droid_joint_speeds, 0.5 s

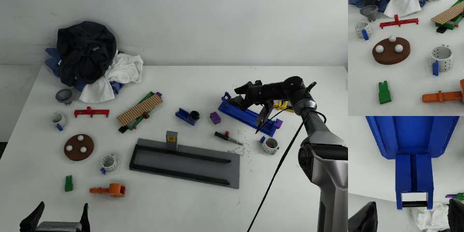R joints -5 144 -125 52 59 97, 594 -203 73, 43 64 -64, -83 56 0, 55. L joints 2 1 0 0 23 6, 178 299 143, 94 4 -33, -1 -99 -14, 100. Camera 18 25 774, 57 0 -82, 0 -100 0

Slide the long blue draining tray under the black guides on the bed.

[0.05, 0.11, -0.13, -0.02, -0.03, 0.06, 0.46, 0.00, 0.00, 0.00, 0.00, 0.00, 0.00, 0.00]
